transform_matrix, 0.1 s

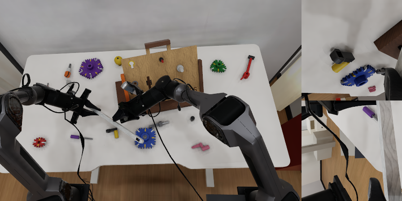R 272 158 143, -34 80 -49, 13 -47 -87, 34. L 322 267 94, -1 -66 -75, 81 -44 38, 14. Camera 14 -10 873, 41 6 -91, 2 -100 -6
right matrix: 0.931 0.133 -0.339 0.272 0.360 -0.472 0.805 0.158 -0.053 -0.871 -0.488 0.143; gripper: 0.034
left matrix: 0.580 0.815 -0.005 0.322 0.611 -0.439 -0.659 0.267 -0.539 0.379 -0.753 0.094; gripper: 0.014

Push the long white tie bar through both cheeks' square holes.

right matrix: 0.943 0.088 -0.322 0.283 0.318 -0.524 0.790 0.118 -0.099 -0.847 -0.522 0.148; gripper: 0.029
left gripper: 0.000
